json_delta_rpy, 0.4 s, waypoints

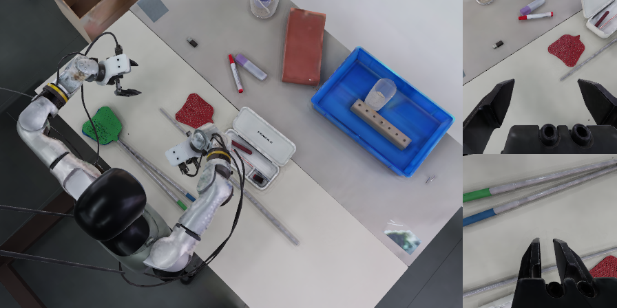R 237 40 59, -35 19 -92, 32 95 8, 16. L 305 285 147, 57 -45 -68, -64 -77 -3, 79. Camera 65 -269 1431, 19 16 -97, 65 -76 1

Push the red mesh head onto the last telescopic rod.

{"right": {"position": {"x": 17.7, "y": -2.5, "z": -8.0}, "rotation": {"roll": 9.4, "pitch": 7.8, "yaw": -24.4}, "grip": 0.18}, "left": {"position": {"x": 24.8, "y": -71.7, "z": -34.7}, "rotation": {"roll": 11.0, "pitch": 7.6, "yaw": -12.3}, "grip": 1.00}}
